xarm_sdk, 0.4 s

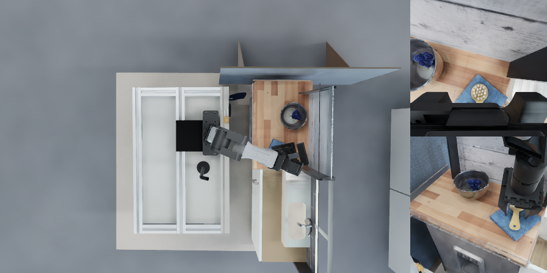R 302 -93 25, 39 14 -91, 26 -96 -3, 48. Camera 14 52 1983, -2 -3 -100, 100 1 -2
arm.set_servo_cartesian([302.1, -92.6, 24.8, -177.8, -24.2, 14.3])
arm.set_gripper_position(551)

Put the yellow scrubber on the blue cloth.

arm.set_servo_cartesian([299.4, -93.1, 49.3, -177.9, -23.6, 14.4])
arm.set_gripper_position(548)
